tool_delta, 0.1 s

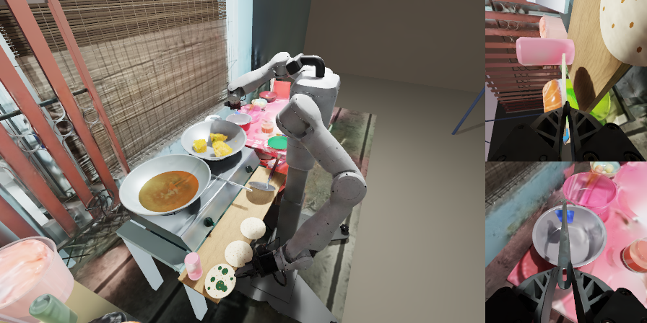R -45 690 1452, 2 77 64, 100 -2 -1, 16. L -29 846 376, -95 24 -21, 24 97 5, 4. Camera 1103, 0 62 78, 100 0 0

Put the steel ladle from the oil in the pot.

R503509515496502502484 L500500500500500500496
